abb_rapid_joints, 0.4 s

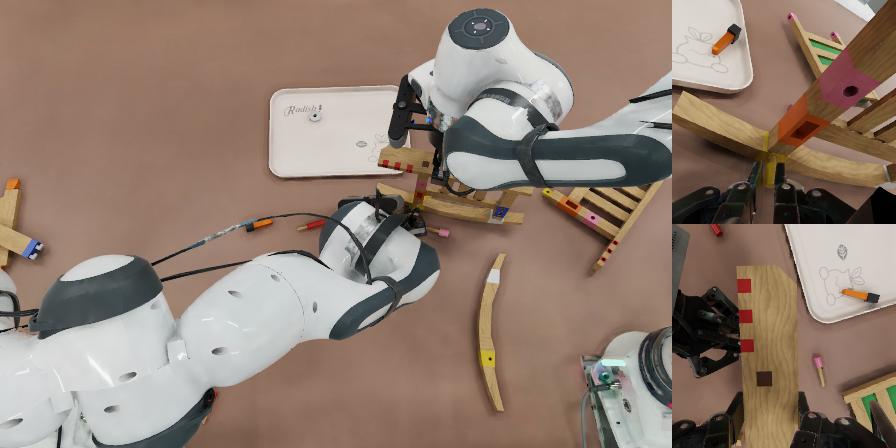R joints 10 0 36 -133 -1 132 -27, 342 -167 182, -2 -4 -100, 97 -25 -1, 43. L joints -105 55 42 -99 130 173 141, 309 -130 30, 61 -52 -59, -21 -83 52, 11. Camera -82 7 1034, 35 2 -94, -1 -100 -2
T_ROB_R: MoveAbsJ [9.7,0.0,35.9,-133.5,-1.3,132.0,-26.6], vmax, fine, tool0;
T_ROB_R: g_MoveTo 43.5;
T_ROB_L: MoveAbsJ [-105.2,54.9,41.9,-98.6,130.4,173.3,141.4], vmax, fine, tool0;
T_ROB_L: g_MoveTo 10.9;

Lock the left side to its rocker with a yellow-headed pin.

T_ROB_R: g_MoveTo 3.4;
T_ROB_L: MoveAbsJ [-103.5,55.2,41.2,-97.4,132.0,173.3,142.1], vmax, fine, tool0;
T_ROB_L: g_MoveTo 0.1;
